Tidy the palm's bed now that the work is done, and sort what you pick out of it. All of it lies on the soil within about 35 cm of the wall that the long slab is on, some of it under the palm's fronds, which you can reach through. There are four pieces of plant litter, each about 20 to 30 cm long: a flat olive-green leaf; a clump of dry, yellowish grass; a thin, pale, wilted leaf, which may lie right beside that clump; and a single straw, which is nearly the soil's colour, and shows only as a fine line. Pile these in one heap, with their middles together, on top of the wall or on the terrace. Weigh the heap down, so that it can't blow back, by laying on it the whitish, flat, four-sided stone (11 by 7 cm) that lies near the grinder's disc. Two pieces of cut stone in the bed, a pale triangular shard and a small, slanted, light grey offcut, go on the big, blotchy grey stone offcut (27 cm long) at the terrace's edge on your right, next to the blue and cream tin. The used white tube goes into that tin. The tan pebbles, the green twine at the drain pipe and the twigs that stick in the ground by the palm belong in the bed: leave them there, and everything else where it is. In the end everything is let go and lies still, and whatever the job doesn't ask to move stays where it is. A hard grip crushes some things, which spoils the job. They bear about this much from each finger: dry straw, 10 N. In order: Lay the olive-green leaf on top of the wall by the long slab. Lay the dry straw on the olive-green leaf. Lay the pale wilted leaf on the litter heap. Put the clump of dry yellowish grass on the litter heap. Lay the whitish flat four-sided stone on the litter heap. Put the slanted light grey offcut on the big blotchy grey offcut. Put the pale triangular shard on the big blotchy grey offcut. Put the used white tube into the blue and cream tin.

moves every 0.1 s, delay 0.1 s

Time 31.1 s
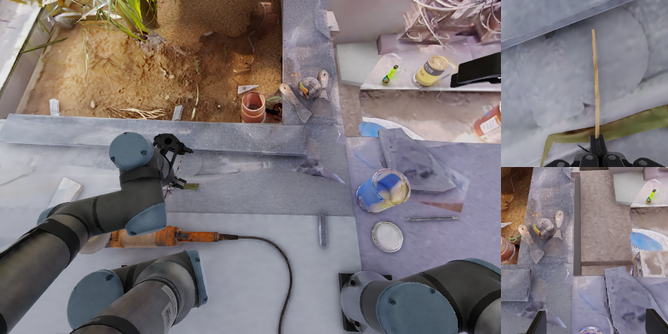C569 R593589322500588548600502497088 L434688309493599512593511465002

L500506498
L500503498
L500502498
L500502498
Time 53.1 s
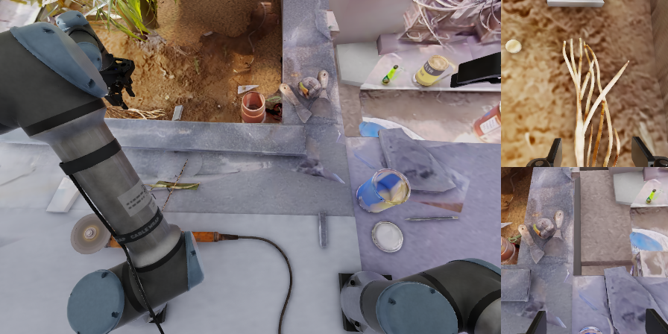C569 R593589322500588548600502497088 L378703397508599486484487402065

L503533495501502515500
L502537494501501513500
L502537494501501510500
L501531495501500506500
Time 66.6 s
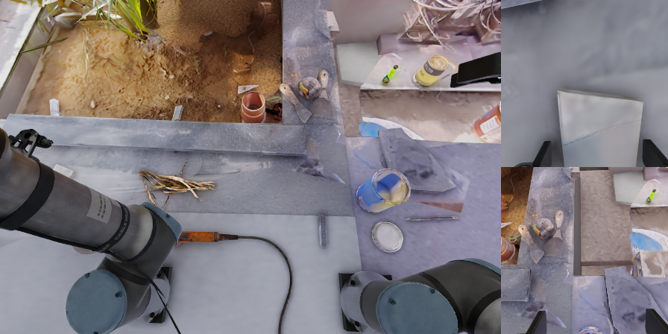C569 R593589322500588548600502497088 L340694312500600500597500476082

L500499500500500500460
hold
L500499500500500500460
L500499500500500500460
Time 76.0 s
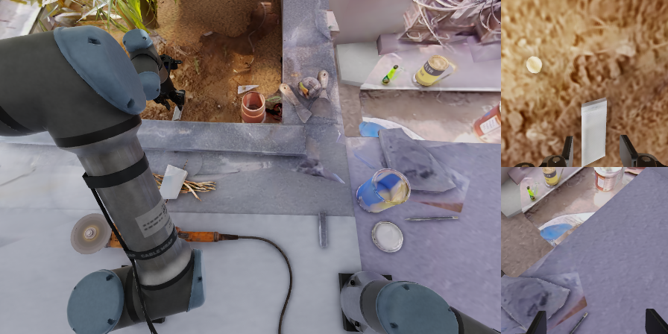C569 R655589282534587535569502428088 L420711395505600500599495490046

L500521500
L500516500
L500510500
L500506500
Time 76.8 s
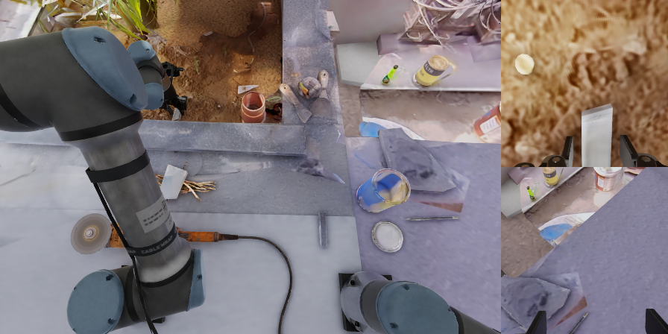C569 R655589282534587534569502428088 L420718395505600502599495490046

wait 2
L500500500500500500460
L500500500500500500460
L500500500500500500460
hold
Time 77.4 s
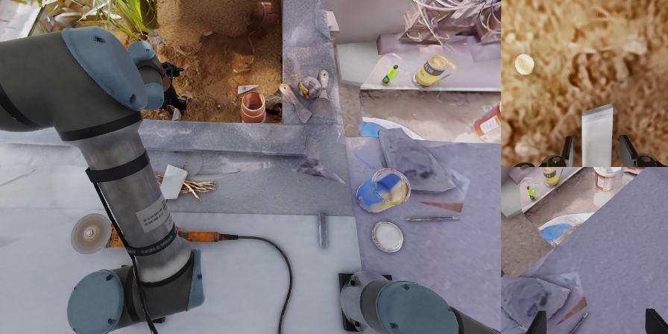C569 R655589281534587534569502428088 L420718395505600502599495490039

L500500500500500500467
L500500500500500500473
L500500500500500500473
L500500500500500500473
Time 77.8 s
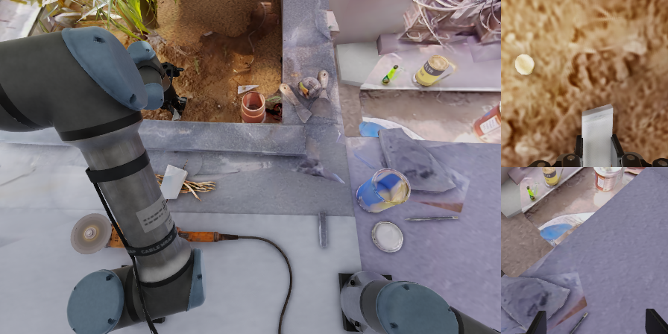C569 R655589281534587534569502428088 L420718395505600502599495490027

L500493500
L500486500
L500470500
L500454501
L500432501
L499415502
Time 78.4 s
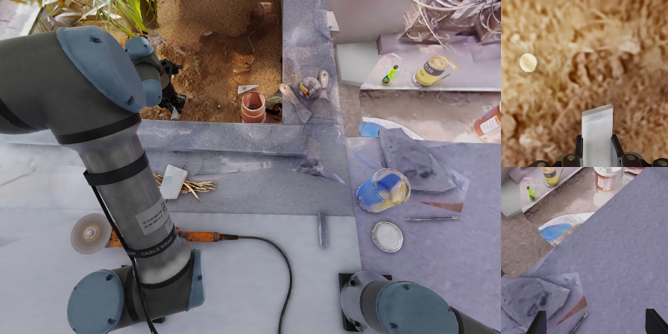C569 R655589281534587534569502428088 L420713394505600501599495490027

L500399502
L500389501
L511385498
L521385494
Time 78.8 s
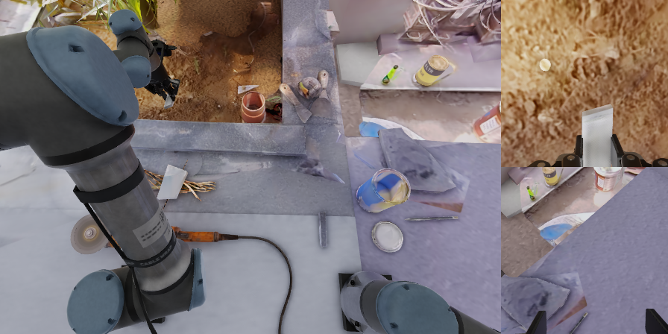C569 R655589281534588534569502428088 L420691395505600501599495490027

L546400486501503501490
L566415480501507501490
L585441474501510501490
L598461470501512501490
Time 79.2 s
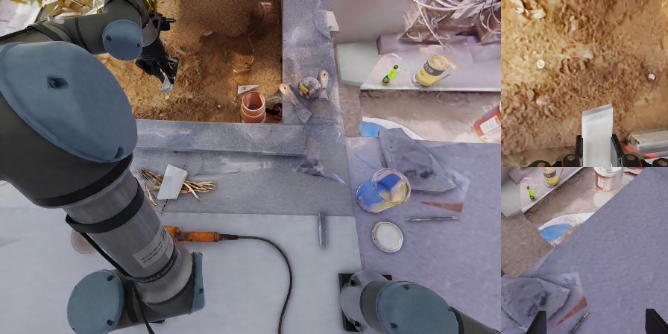C569 R655589281534588534569502428088 L427669393505600501599495488027

L606477467500513501490
L611488464500513501490
L613493464500513501490
L613496463500513501490
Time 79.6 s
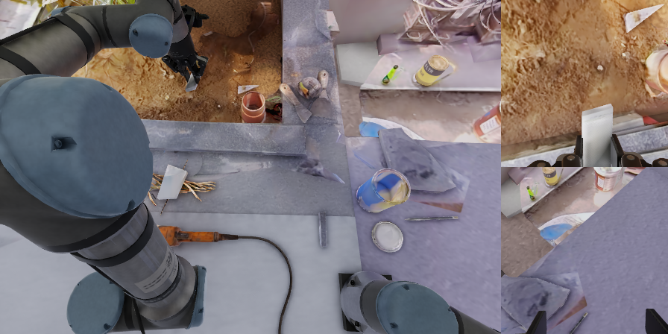C569 R655589281534588534569502428088 L454660385505600501597496477027

L614497463501512501490
L614497463501512501490
L614497464501512501490
L614498465501512501490
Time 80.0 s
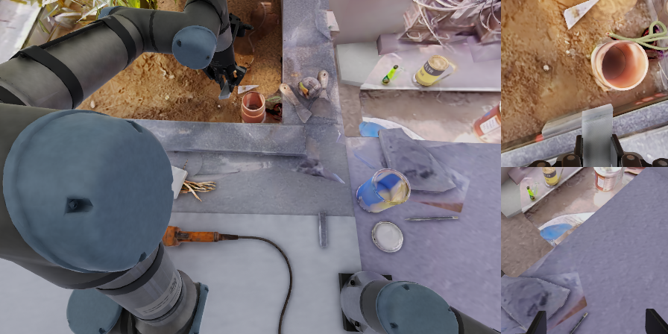C569 R655589281534588534569502428088 L482659376504600501594496467027

L614499465500513501490
L614499464500513501490
L614499464500513501490
L614499464500513501490
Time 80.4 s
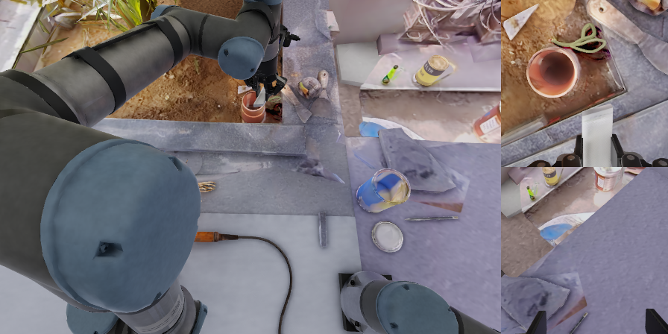C569 R655589281534588534569502428088 L509659368503600501590497457027

L615499464500512501490
L615499464500512501490
L615499464501512501490
L615499463501513501490
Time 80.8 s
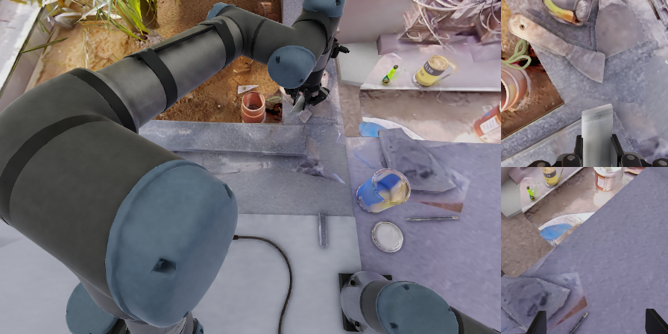C569 R655589281534588534569502428088 L537659360503600500585498448027

L615499463501513500490
L615499463500513500490
L614499463500513500490
L614499463500512501490
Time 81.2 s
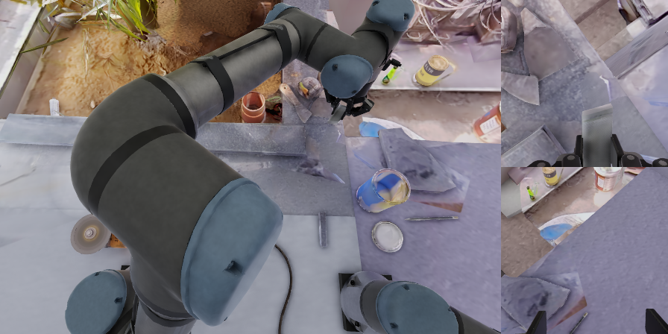C569 R655589281534588534569502428088 L565659352502600500579499439027

L614499463500512501490
L614500463500512501490
L614504463501512500490
L613509463502512499490
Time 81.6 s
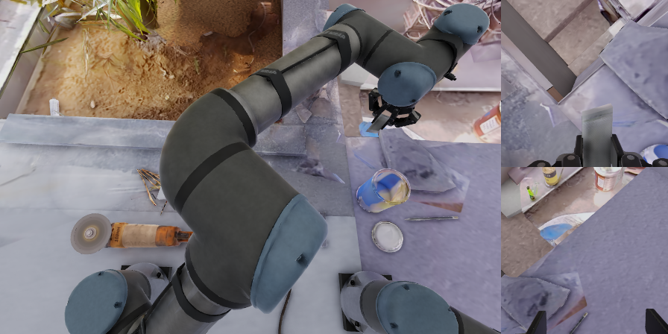C569 R655589281534588534569502428088 L593659344502600500572499431027

L599525467503511497490
L585539471504510495490
L558553479502507497490
L537562486501504499490
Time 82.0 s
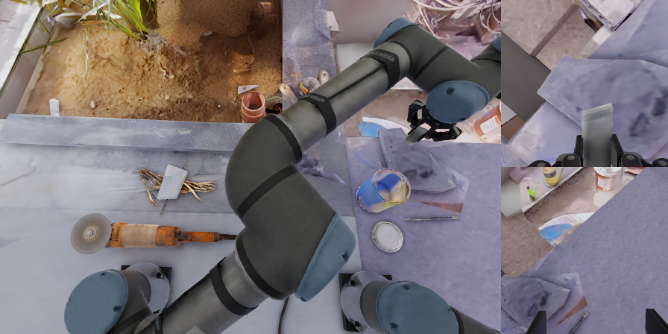C569 R655589281534588534569502428088 L617664337504600502566499424027

L521558492499502501490
L510552495499501502490
L505541497499501503490
L503531498
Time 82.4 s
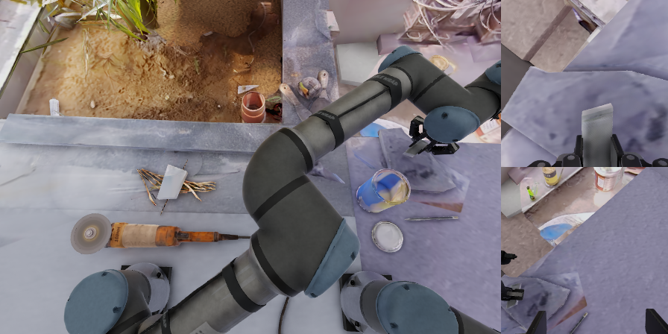C569 R655589281534588534569502428088 L624677334504600502563499423027

L501523499499500502490
L501517500
L500511500
L500506500
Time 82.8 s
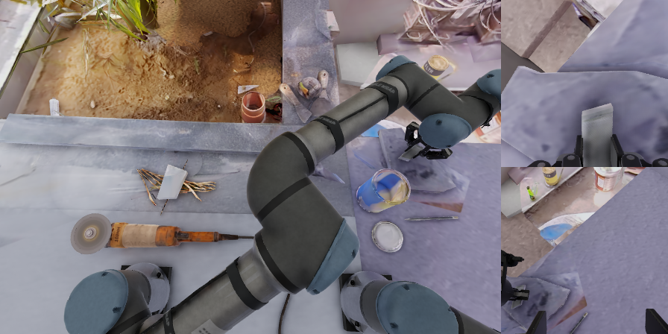C569 R655589281534588534569502428088 L624685334502600501563500423027

L500503500
hold
hold
hold
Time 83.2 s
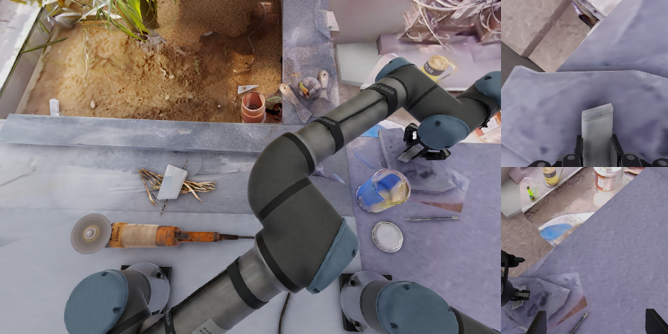C569 R655589281534588534569502428088 L624686334501600500563500423027

hold
L501499500500500501521
L501499500500500501521
L500499499500500501521
L500500499500500501521
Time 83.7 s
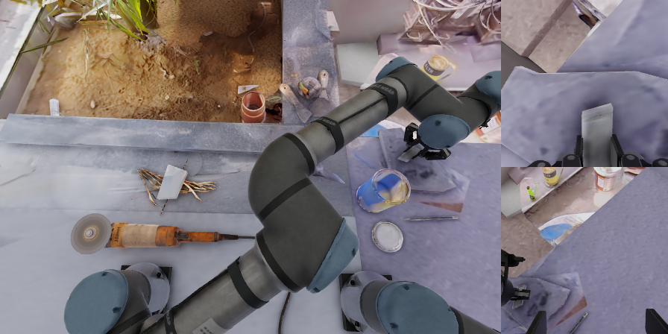C569 R655589281534588534569502428088 L624686334501600500563500423029

L500500499500500500517
hold
hold
hold
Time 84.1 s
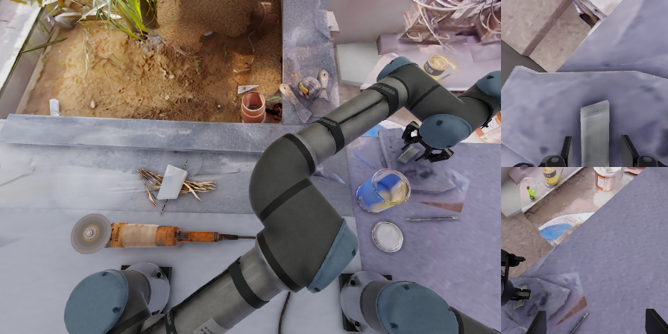C569 R655589281534588534569502428088 L624686334501600500563500423047

hold
hold
L500497500
L500497500
